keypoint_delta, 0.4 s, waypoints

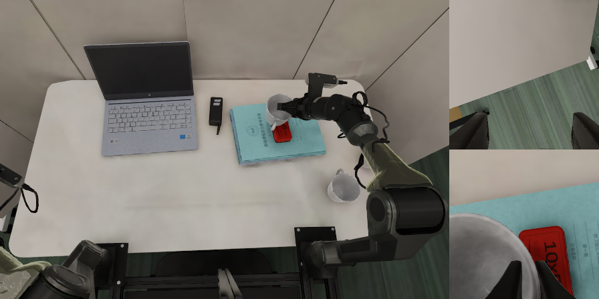R 241 689 429, -23 83 51, 97 22 9, 8. L -570 626 159, -64 66 39, 56 75 -34, 54. Camera 864, 5 92 39, 100 -5 0

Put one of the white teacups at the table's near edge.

R372507440469498475449494487 L501499499504503498499496501
